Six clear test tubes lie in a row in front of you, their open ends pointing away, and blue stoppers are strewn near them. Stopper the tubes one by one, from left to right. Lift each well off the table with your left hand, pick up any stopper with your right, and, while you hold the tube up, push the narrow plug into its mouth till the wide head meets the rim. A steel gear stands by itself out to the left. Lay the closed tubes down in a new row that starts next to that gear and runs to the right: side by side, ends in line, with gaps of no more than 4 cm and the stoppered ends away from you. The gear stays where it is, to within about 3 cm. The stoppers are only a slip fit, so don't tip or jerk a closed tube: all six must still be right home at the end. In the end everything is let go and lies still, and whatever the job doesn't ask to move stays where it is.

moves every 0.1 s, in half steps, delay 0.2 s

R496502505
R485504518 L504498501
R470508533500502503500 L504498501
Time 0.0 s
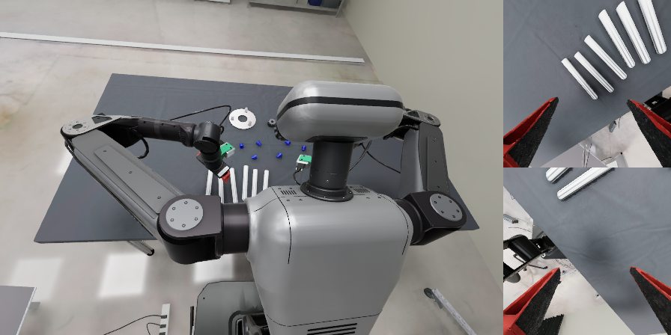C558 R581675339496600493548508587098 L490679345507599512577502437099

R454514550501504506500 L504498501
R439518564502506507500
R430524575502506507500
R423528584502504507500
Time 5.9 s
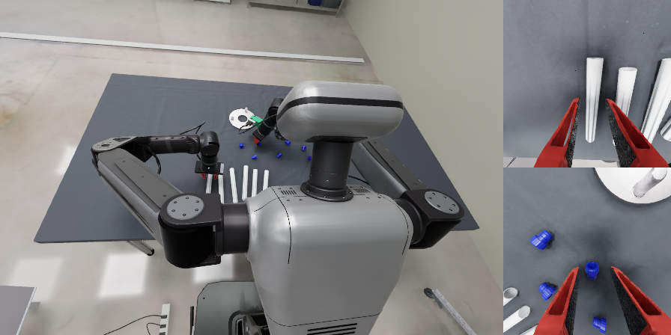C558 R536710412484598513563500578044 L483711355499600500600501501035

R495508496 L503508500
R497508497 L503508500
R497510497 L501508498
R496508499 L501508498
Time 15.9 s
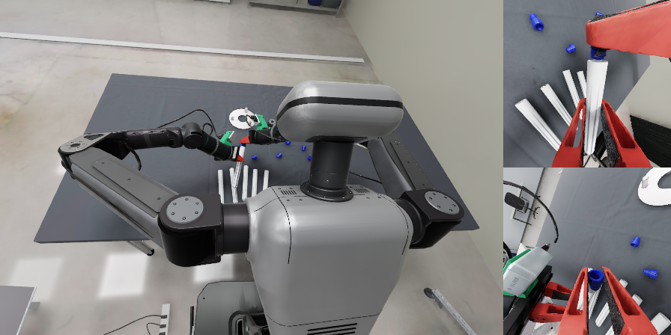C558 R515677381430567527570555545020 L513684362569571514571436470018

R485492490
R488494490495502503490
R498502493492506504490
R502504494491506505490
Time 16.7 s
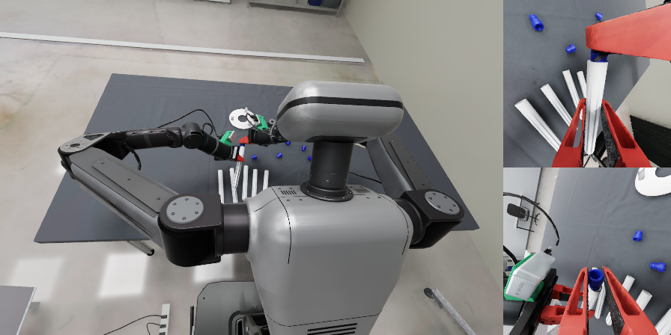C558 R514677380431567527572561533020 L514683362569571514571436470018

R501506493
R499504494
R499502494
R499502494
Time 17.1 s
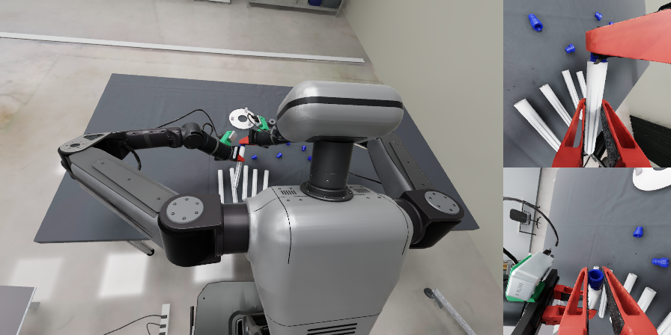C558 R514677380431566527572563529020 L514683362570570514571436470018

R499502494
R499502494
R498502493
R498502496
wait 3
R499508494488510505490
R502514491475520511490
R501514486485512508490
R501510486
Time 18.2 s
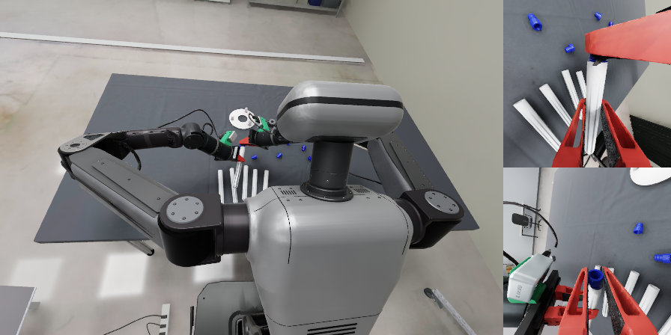C558 R514678379430566527571567521020 L514683362570570514571436470018

R499506492498500499524
R499504494498500499524
R501502498498500499519
hold
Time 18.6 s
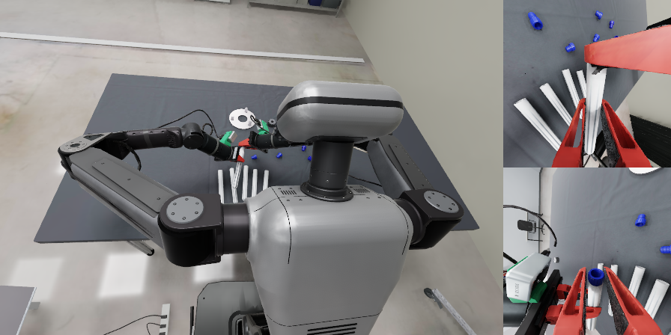C558 R514679377429565526570569517032 L514683362569571514571436470018

hold
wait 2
R508494509
R513486516
R515480523
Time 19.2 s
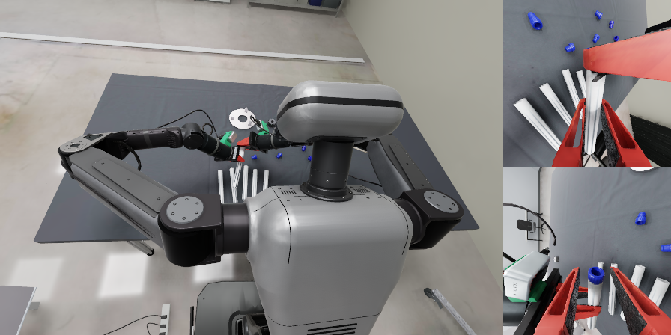C558 R514679376429566526570569516043 L514683362569571514571436470018

R517478527
R510476519
R507472511
R502480507
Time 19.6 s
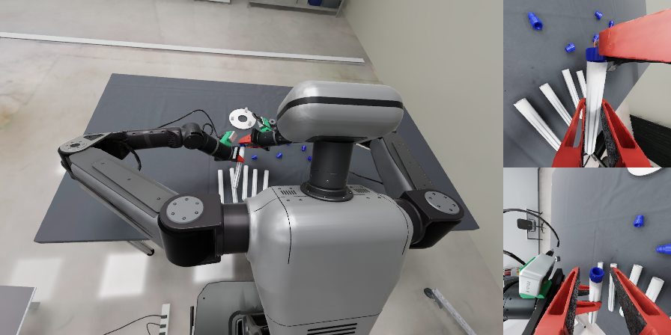C558 R516676378429566525570570516043 L514683362569571514571436470018

R502490504
R502498501
R502498501
hold
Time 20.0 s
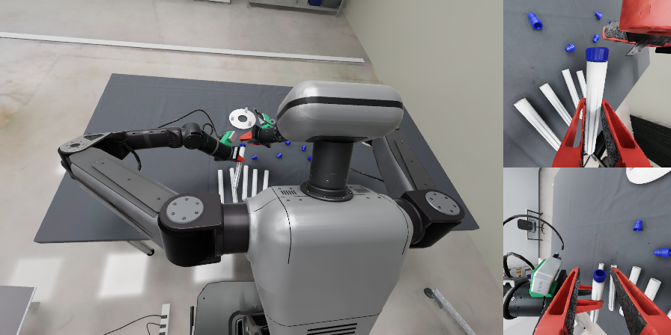C558 R516673380429566525570569517043 L514683362569571514571436470018

L475512508501496506490
L407542522500486518490
L311580528501474537490
L220604512497462554490
L302568494493472536490
L278560467490470541490
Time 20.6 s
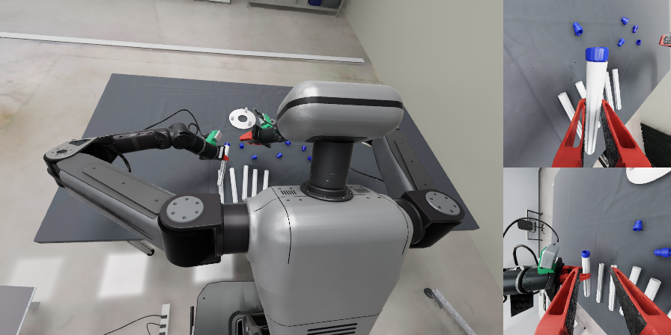C558 R516673380429566525570569517043 L491693366555581522583450476018

L219560431485468553490
L280542440487474541490
L293522417485474537490
L311514406483480536490
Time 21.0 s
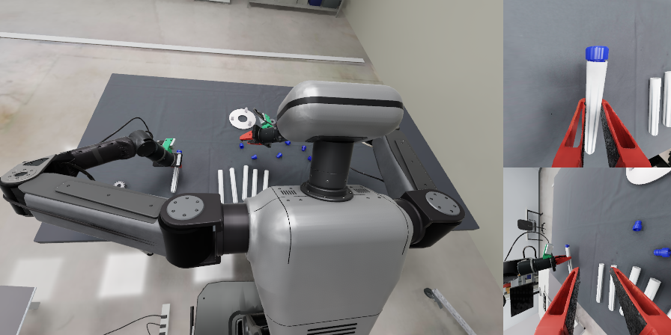C558 R516673380429566526570569517043 L443705360522595524598478497018

L330508411484480531490
L417500450493488515490
L482500485
L504502495
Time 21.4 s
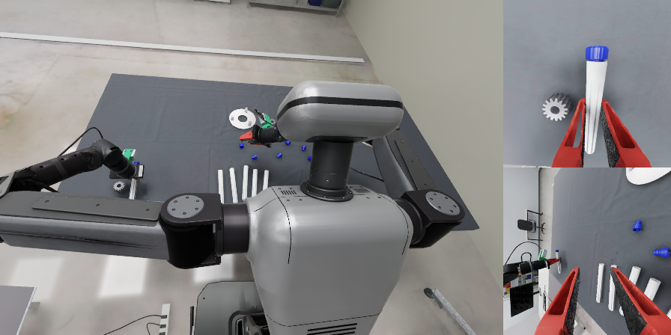C558 R516673380429566526570569517043 L411707345499599516599499511018

L503502497
L503502497
L503502497
L503502497
L501502496
L503502497
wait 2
L502510507493500499490
L501518514484502500490
L505516519486502499490
L510518516491502498490
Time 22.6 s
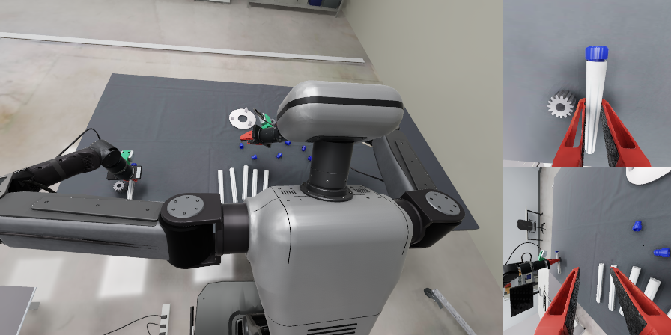C558 R516673380429566526570569517043 L409708344498599513599501511018

L505526507491500498490
L503530503488500498490
L503528500488502498490
L506522502
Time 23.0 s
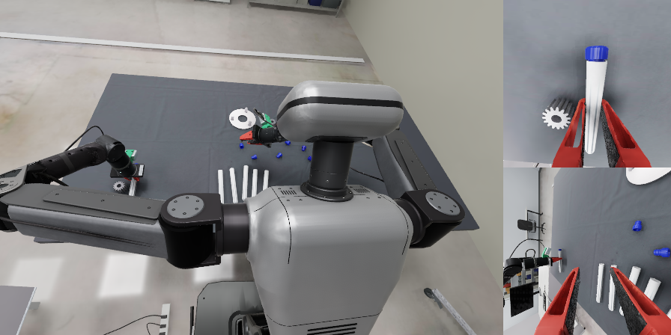C558 R516673380429566526570569517043 L410712347499600506599501511018

L506518499
L503510500500500500514
L501508496500500500514
L503506497498500499510
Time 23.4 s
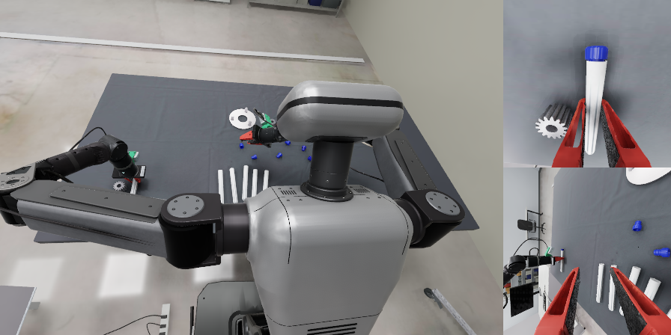C558 R516673380429566526570569517043 L410716347499600502599501511019

L504506498
L504506498
L504504498
L504492498
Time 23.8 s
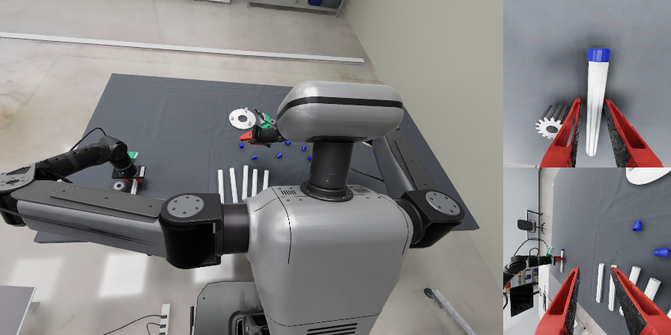C558 R516673380429566526570569517043 L409716346499600502599501511030

L504482498
L503472500
L499466502
L497470500
L497472500
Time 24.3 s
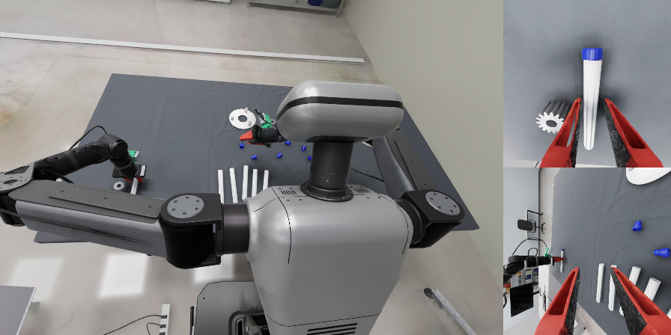C558 R516673380429566526570569517043 L411713346499600501599500510030

L498470499
L497466500
L497466500
L497472500
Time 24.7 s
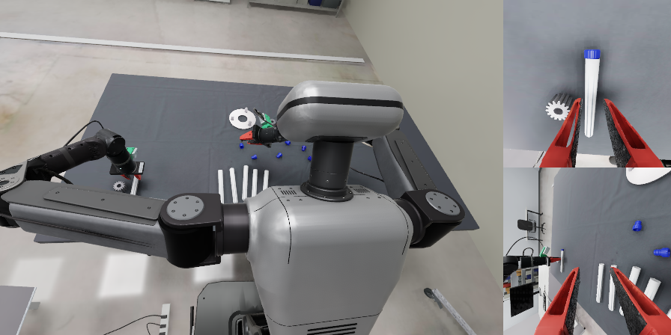C558 R516673380429566526570569517043 L411708346499600501599500511030

L498484499
L498494499
hold
hold
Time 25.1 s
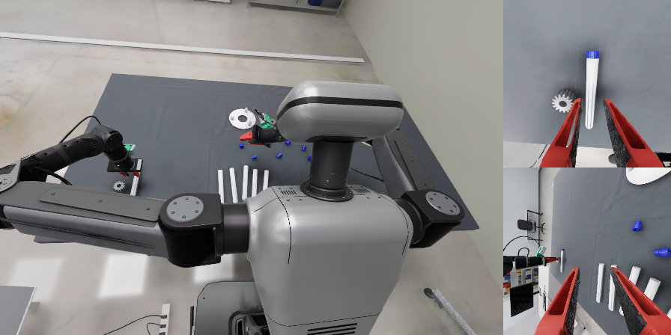C558 R516673380429566526570569517043 L410704347499600502599501511030

R502502501
R500504503503498497500
R501508506505496494500
R501512508509494492500
R503516513512492489500
R503520515511490486500
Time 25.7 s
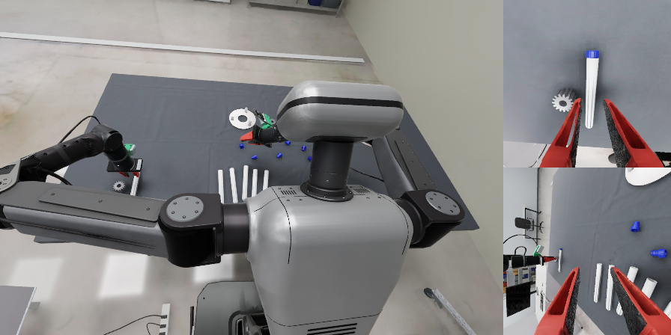C558 R517674380430567526572567520043 L410703347499600502599500511030

R501522514511486483500
R501524514514484483500
R503526515515484482500
R504530517515482479500
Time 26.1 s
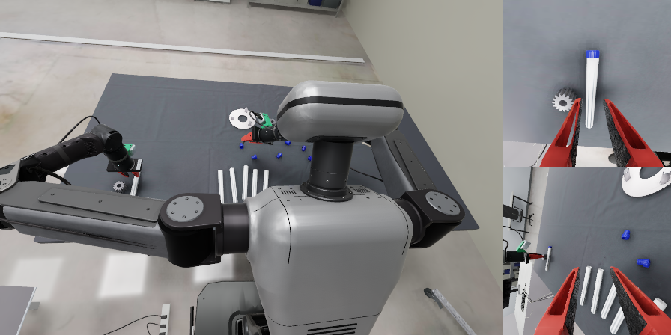C558 R519678384435571527576557532043 L410703347499600501599500511030

R504532514513478477500
R504534514515476476500
R505534512513474475500
R507534511512472473500
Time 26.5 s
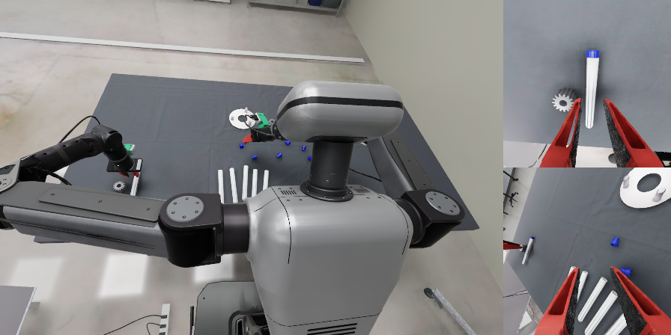C558 R521683388443578527577540549043 L410703346499600501599500511030

R507534511513472475500
R507532511510470475500
R508534506509466474500
R508532506509466474500
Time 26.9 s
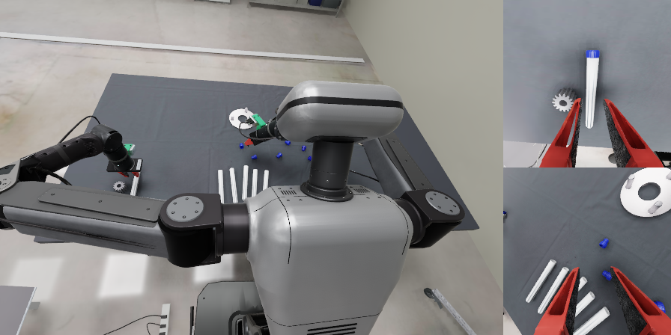C558 R524689391453585525571519568043 L410703346499600501599500511030

R509530502506466477500
R507530501504464477500
R510528500504464477500
R508526499502464478500
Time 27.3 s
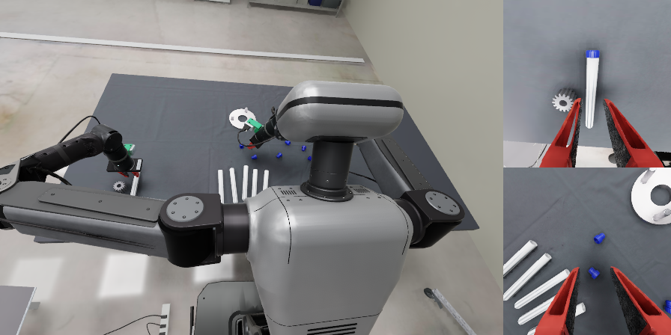C558 R527695393464591520552502585043 L410703347499600501599500511030

R508524496501462480500
R508522496500462482500
R507520495497464482500
R505518494496466483500
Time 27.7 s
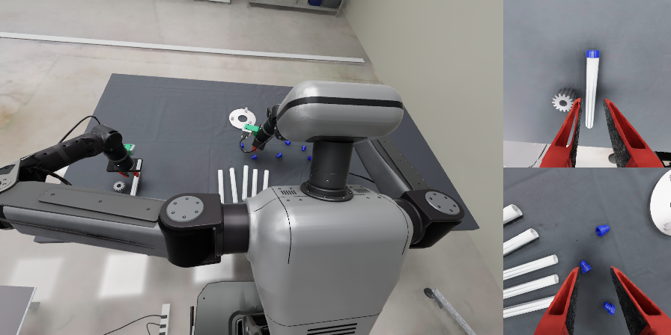C558 R530700393474596514527493596043 L410703347499600501599500511030

R504516493496468486500
R503516490497468487500
R503514490496470489500
R503514490495472491500
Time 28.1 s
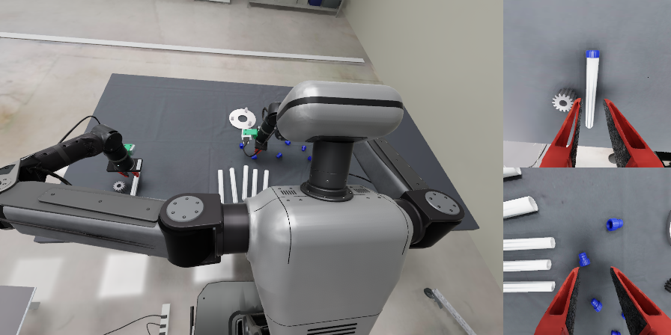C558 R532702393483598507501493600043 L410703347499600501599500511030

R502510491494476492500
R501510493495480493500
R499508492495482496500
R499508492495484496500
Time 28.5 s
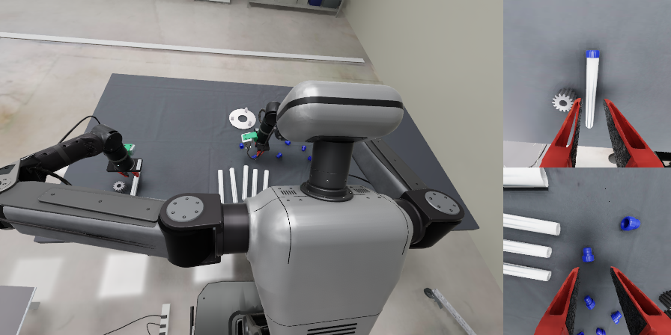C558 R534704392489599501482497598043 L410703347499600501599500511030

R499506494497490497500
R498504496498494499500
R498504496
R498504496
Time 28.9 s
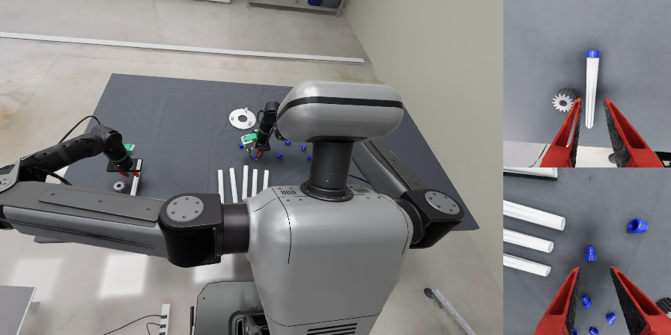C558 R534705391491600498473499596043 L410703347499600501599500511030

R498504496
R498504496
R498504496
R497504497
R497502497
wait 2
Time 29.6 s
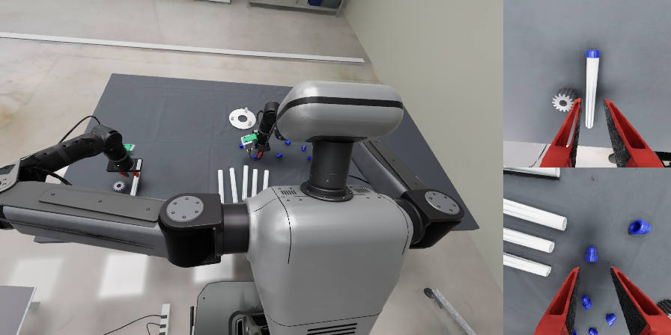C558 R534705391491600498472499596043 L410703347499600501599500511030

hold
R498518499
R494548495500504500500
R492558491498506499500
R493540486
R494514492
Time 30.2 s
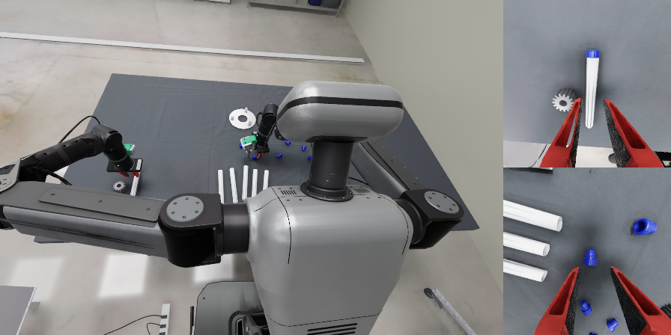C558 R534710391492600498473500596043 L410703346499600501599500511030

R496500502
R498498506
R498498506
R498498506
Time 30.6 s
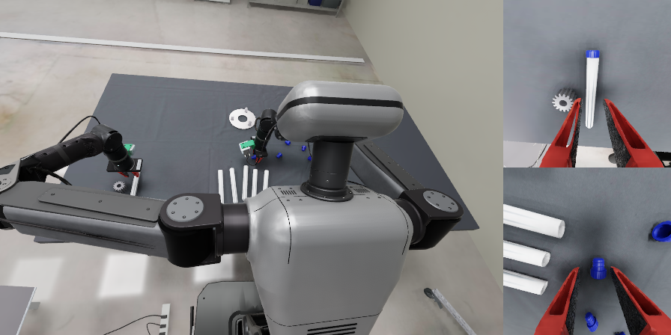C558 R533714389492600496474502597043 L410703346499600501599500511030

R498498506
R499498504
R499498504
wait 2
L509502502
L531506510
L562512520496500499500
L598520529493504496500
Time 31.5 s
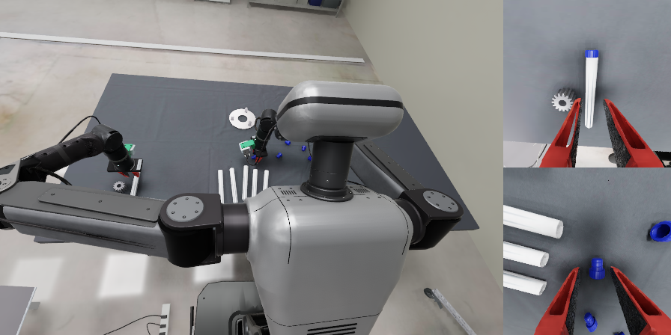C558 R533714389492600497474501597043 L411703346500600501599500512030

L630524537493506496500
L650522536494508498500
L663520531496508499500
L673516524497508500500
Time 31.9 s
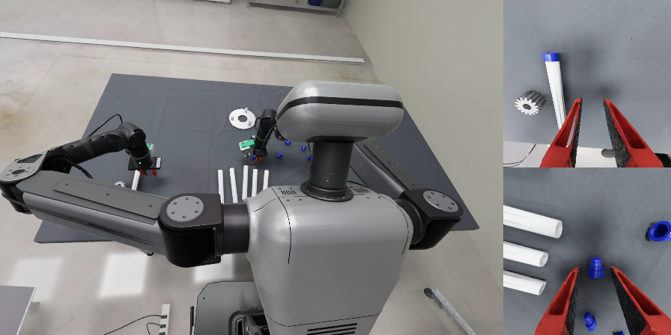C558 R533714390492600497474501597043 L429706351500600496599500514030

L676510516498508499500
L674504509501508498500
L663498500504508498500
L651494493505506497500
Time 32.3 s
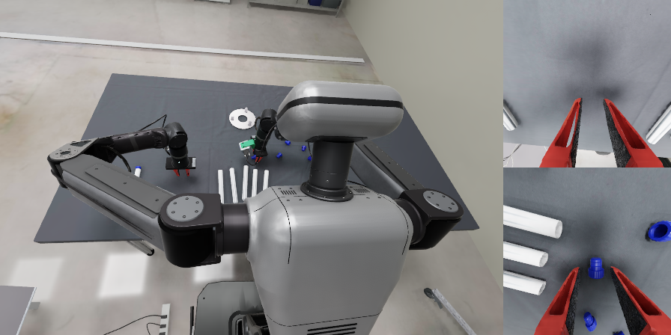C558 R533714390492600497474501597043 L460708355499600494599502514030

L633490490505506497500
L610490490505506497500
L584492489505504497500
L553494492
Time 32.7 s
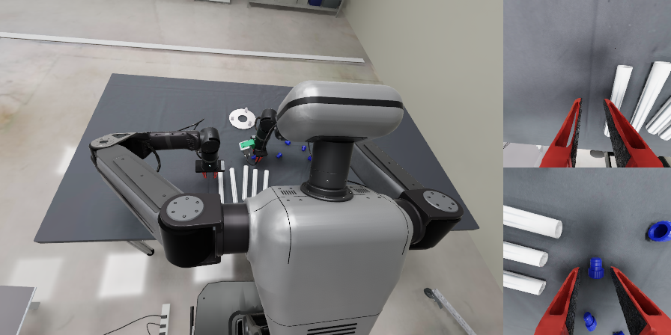C558 R533714390492600497474501597043 L486707354499600498599501513030

L525498495
L508500499
L504502501
L504502501
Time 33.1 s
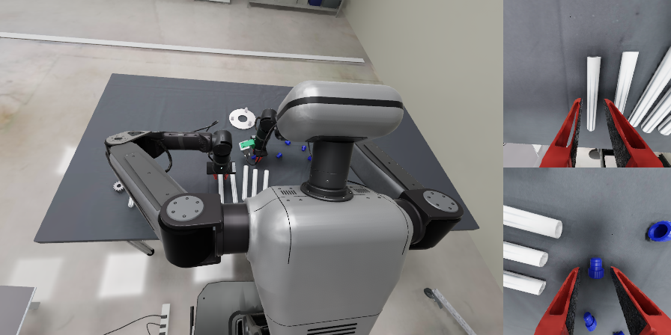C558 R533714390492600497474501597043 L495706353500600499599500511030

hold
hold
hold
hold
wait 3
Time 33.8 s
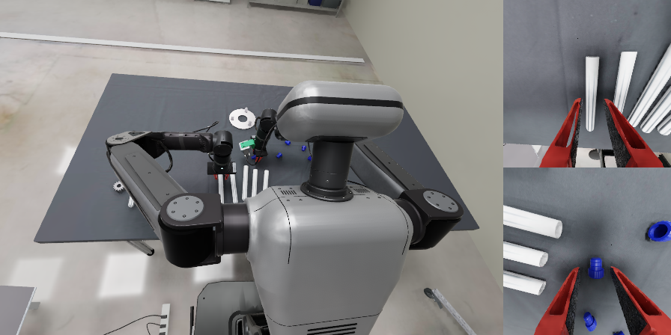C558 R533714390492600497474501597043 L495706353500600499599500511030

R500504500 L500512500500498500505
R499506502 L498524499500498500505
R500508503 L501528496
R500506500 L500528497
R497506497 L501528498
R498506496 L501526498
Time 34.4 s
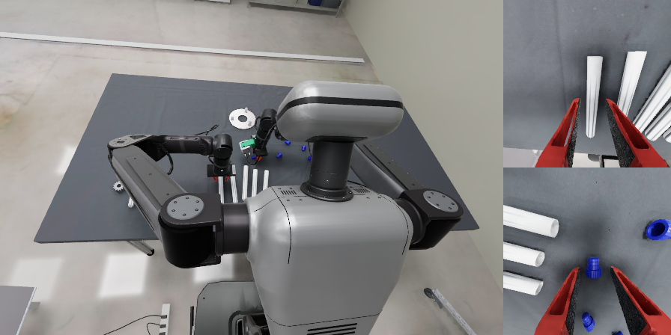C558 R533714391492600498474500597043 L495710352500600500599500512035

R498506496 L501522498
R498504496 L502514501
R498506496 L502508501
R498506496 L502506501
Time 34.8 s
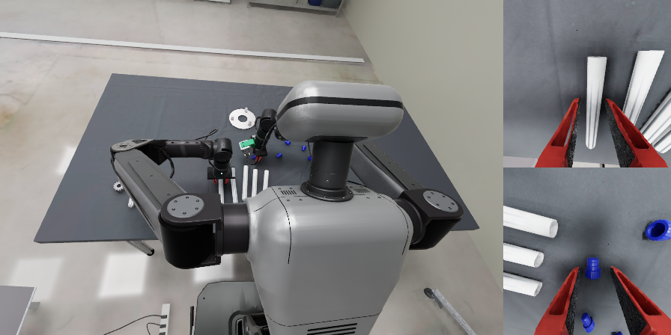C558 R533714391492600498474500597043 L495714352499600499599501513035

R498506496500500500460 L500504500500502500466
R499506494500500500460 L500502500500502500466
R499504494499500502472 L502502501500500500481
R501504496499500502482 L502502501500500500483
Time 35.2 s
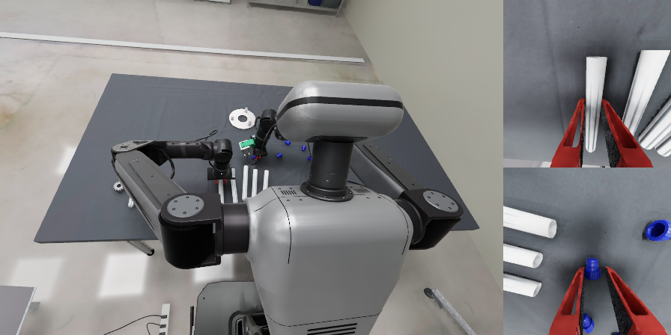C558 R533714391492600498474500597024 L495715352499600499599501512019

R501504496498502499482 L502500501500500500483
R499504494498500499482 L499502502500500500483
R499492494 L499490502
R501480496 L500476500
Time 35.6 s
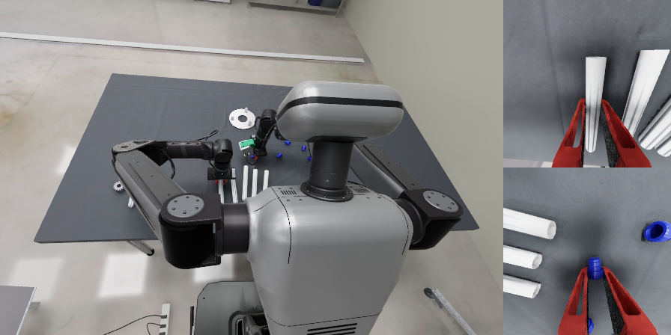C558 R533714391491600498474499597020 L495715352499600499599501512018

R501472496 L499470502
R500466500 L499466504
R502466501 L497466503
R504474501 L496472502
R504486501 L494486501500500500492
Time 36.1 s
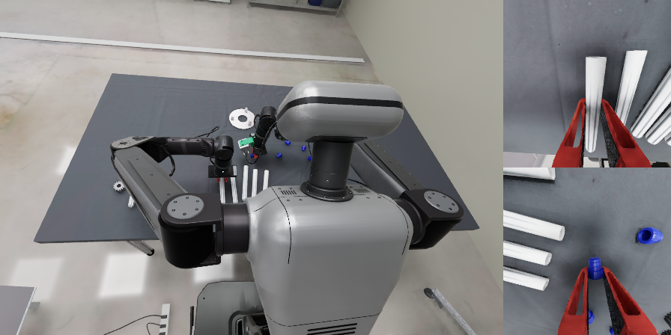C558 R532709390491600498473500596020 L496710352500600500599500512014

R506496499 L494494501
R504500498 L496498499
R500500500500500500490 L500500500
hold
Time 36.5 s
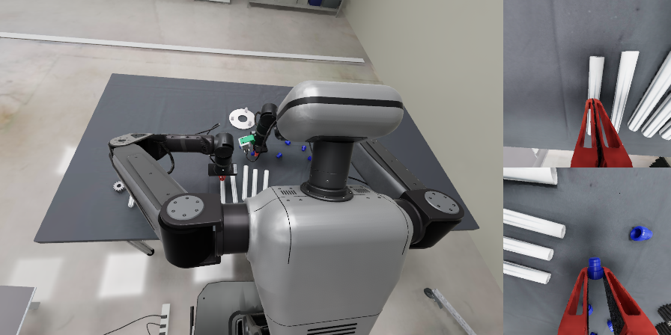C558 R532707390491600498473499596020 L496708352500600500599500512000

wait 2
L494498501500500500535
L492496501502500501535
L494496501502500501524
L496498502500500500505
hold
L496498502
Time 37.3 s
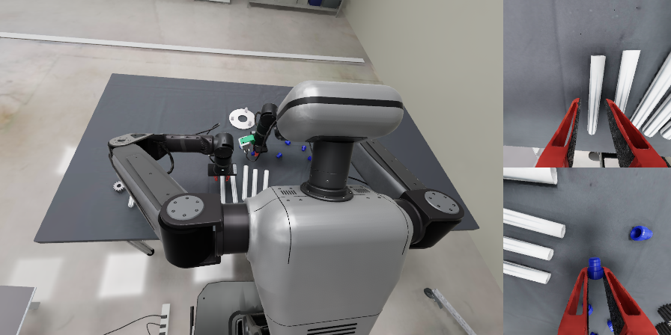C558 R532707390491600498474499596020 L496708352500600500599500511034

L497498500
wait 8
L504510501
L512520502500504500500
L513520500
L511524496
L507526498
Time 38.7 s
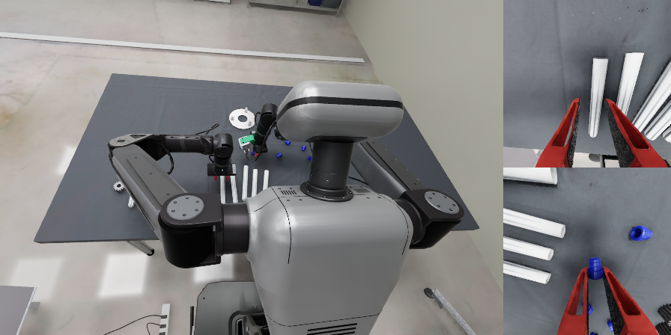C558 R532707390491600498474499596020 L495709353499600500599501511034

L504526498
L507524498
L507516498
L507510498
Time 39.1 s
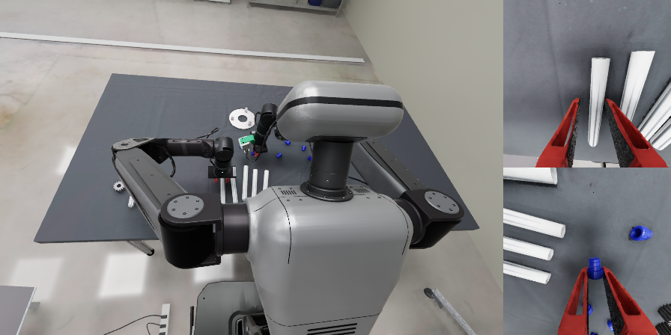C558 R532707390491600498474499596020 L495713352499600500599501511034

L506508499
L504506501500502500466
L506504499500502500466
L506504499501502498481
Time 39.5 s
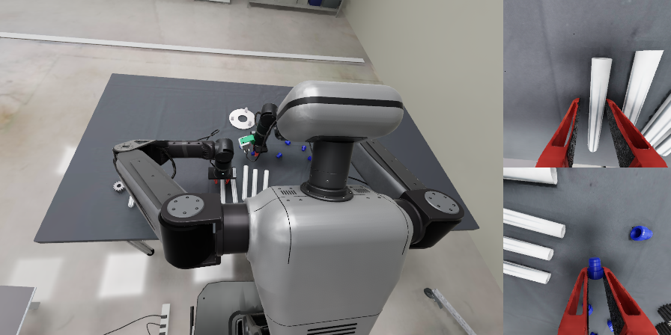C558 R532707390491600498474499596020 L495715352499600499599501511027

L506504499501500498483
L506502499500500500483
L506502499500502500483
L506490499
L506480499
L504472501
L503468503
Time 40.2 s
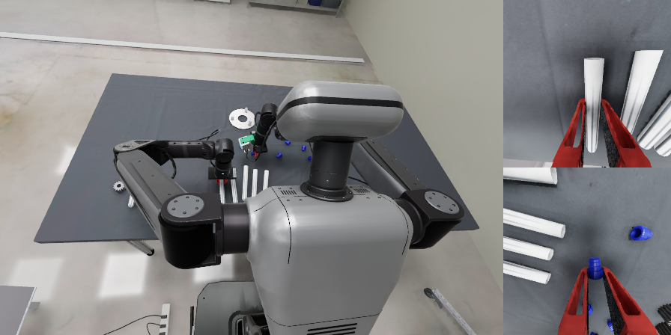C558 R532707390491600498474499596020 L496714352499600500599501510019

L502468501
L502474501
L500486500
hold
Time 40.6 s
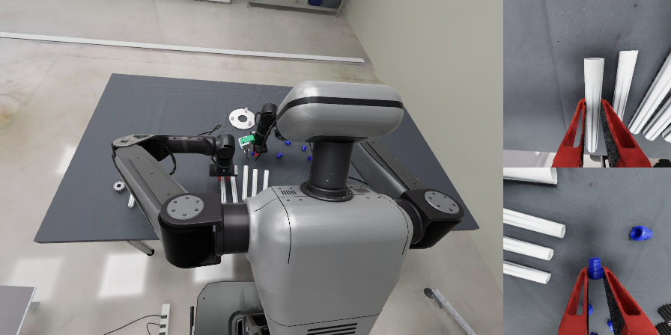C558 R532707390491600498474499596020 L497709353500600500600500509019

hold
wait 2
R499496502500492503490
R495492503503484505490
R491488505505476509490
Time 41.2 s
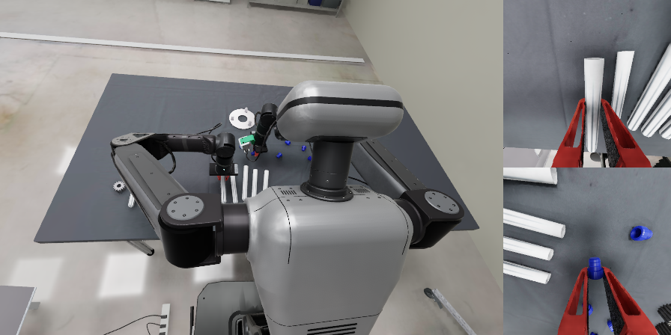C558 R532707390491600498473499596020 L497708353500600500600500509019

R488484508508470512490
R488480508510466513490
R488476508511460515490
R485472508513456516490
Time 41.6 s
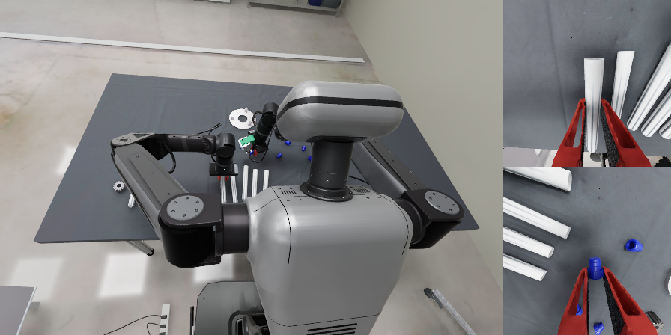C558 R529705390484599499455494589020 L497708353500600500600500509019

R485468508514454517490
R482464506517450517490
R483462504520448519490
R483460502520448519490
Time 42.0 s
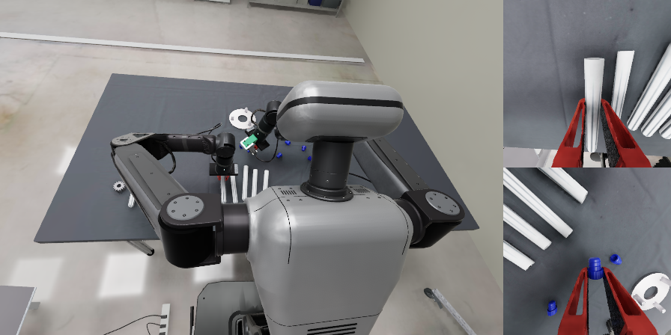C558 R525699391473596501429479567020 L497708353500600500600500509019

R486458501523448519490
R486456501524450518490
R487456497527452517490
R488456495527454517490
